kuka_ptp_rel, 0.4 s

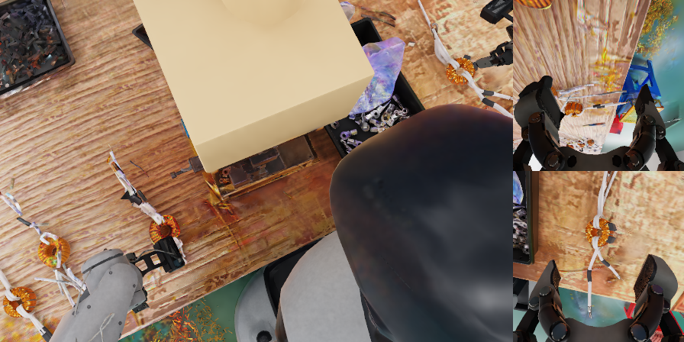R joints -65 13 39 -91 0 -19 31, 336 -563 164, 36 10 -93, 24 -97 -1, 99. L joints 25 1 4 -127 52 -38 -55, 216 397 133, 0 12 -99, -100 -5 -1, 95. Camera 147 136 1174, 17 -8 -98, -44 -90 0

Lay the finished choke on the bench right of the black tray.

END
